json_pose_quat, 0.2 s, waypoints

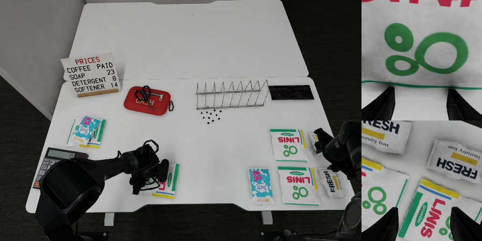R 258 -470 143, 7 -21 -98, -94 -33 0, 51. L 243 168 15, 5 28 -96, -99 13 -1, 52. Camera 14 -7 861, 48 2 -88, 0 -100 -2
{"right": {"position": [0.258, -0.470, 0.143], "rotation": [0.065, 0.812, -0.573, 0.089], "gripper": 0.051}, "left": {"position": [0.243, 0.168, 0.015], "rotation": [0.112, -0.654, 0.743, 0.092], "gripper": 0.052}}

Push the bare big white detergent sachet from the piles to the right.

{"right": {"rotation": [0.065, 0.812, -0.573, 0.090], "gripper": 0.052}, "left": {"position": [0.238, 0.125, 0.018], "rotation": [0.109, -0.658, 0.739, 0.090]}}
